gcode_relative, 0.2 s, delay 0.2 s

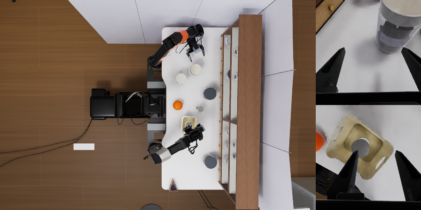R 266 -158 171, 35 22 -91, 56 -83 1, 54. L 296 345 78, 40 -78 -47, -90 -44 -4, 92. Camera 10 55 2001, 1 -3 -100, 100 2 1

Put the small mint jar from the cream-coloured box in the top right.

T1 G91 G1 X-5.3 Y4.1 Z-4.9 A-0.7 B1.0 C1.3 S55.3
T2 G91 G1 X-6.8 Y-7.3 Z1.6 A-1.5 B-1.0 C-2.3 S93.6
